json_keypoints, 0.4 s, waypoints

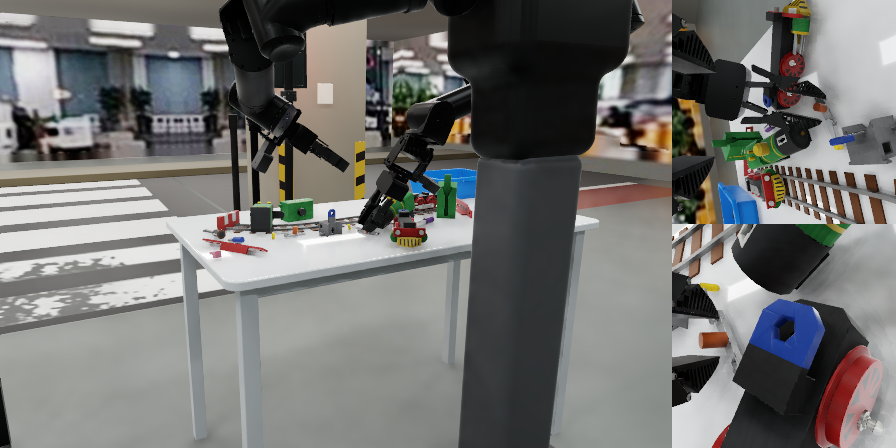R 399 128 26, 35 38 -86, -93 22 -28, 32. L 393 218 195, 1 -83 -56, 98 -9 15, 67. Camera -729 828 344, 86 -46 -23, -47 -88 0
{"right": {"points": [356.8, 82.6, 128.4, 423.2, 122.4, 33.1, 374.3, 133.9, 18.2]}, "left": {"points": [392.0, 317.7, 262.7, 435.5, 214.4, 201.6, 349.9, 222.5, 188.8]}}

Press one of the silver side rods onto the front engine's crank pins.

{"right": {"points": [356.0, 82.5, 128.3, 407.1, 126.0, 28.3, 388.4, 130.4, 22.6]}, "left": {"points": [392.0, 317.7, 262.9, 435.3, 214.5, 201.7, 350.1, 222.7, 188.7]}}
